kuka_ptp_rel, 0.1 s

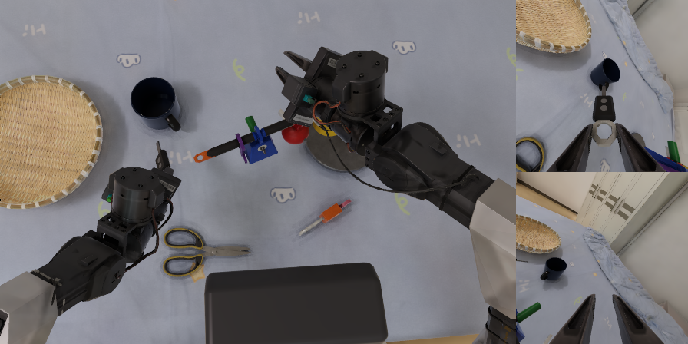R joints 38 109 -103 5 -10 -49, 494 -37 321, 76 46 -45, 64 -49 59, 23. L joints -30 89 -48 -10 15 -72, 366 177 173, 64 -19 -74, 55 -55 62, 28. Camera 168 32 1002, 23 -2 -97, -8 -100 0

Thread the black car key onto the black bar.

R: GRIP(23.0)
L: PTP_REL {A1 0.36, A2 -0.19, A3 -1.64, A4 2.46, A5 -1.55, A6 -3.90}
L: GRIP(0.0)
